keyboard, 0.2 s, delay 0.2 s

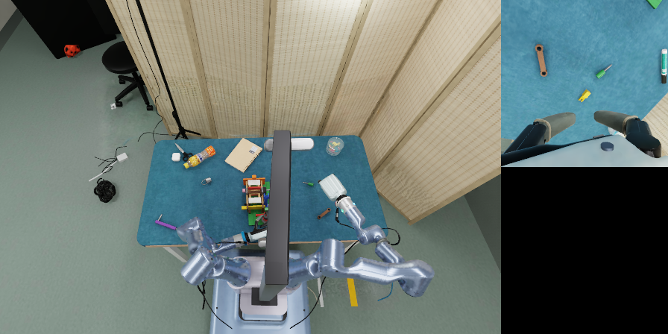R 343 1132 523, 3 94 33, -56 -25 79, 20, tips -6 75 132, -4 119 139, -12 86 85, -30 86 81, -49 91 78. L 62 1277 437, 22 -1 98, 98 -2 -22, 24, tips -8 71 134, -6 120 141, 5 86 85, 23 87 81, 41 93 78. Camera 1403, -1 87 49, 100 1 0

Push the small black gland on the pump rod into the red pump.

R> z5 L> a1 f1 x24
